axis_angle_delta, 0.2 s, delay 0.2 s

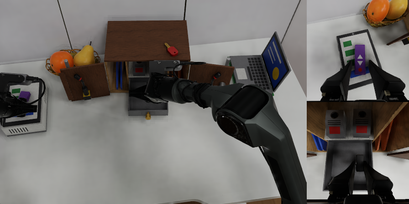R 456 -56 47, 50 -6 -86, -12 -99 0, 22. L 453 361 75, 54 -14 -83, -24 -97 1, 44. Camera -125 36 869, 56 -8 -83, -14 -99 0

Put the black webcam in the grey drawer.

right position: -0.1 0.0 0.0; rotation: 0.25 -0.23 -0.94 0.2; gripper: 3.4
left position: 0.0 0.0 0.0; gripper: 4.4
